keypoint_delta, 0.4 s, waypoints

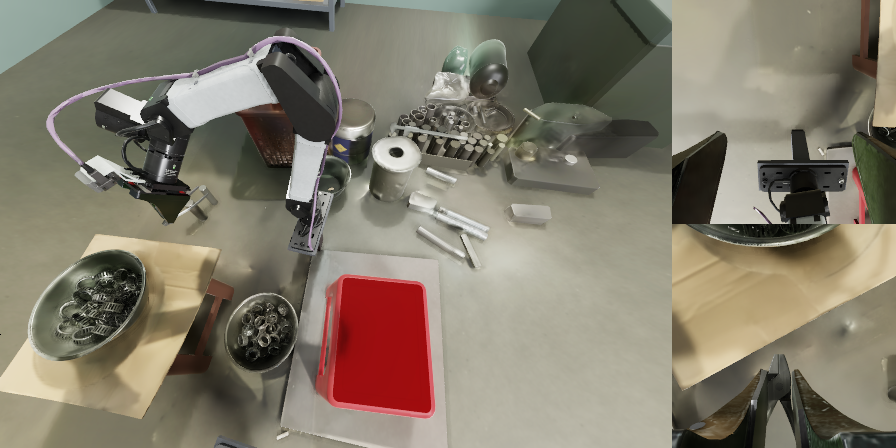R -379 449 261, -44 61 -66, -82 3 57, 16. L -492 301 -240, -45 89 12, 24 -1 97, 87. Camera 811, 0 88 47, 100 0 0

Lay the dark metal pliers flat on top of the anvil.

R505488597413513602458511599 L500500500
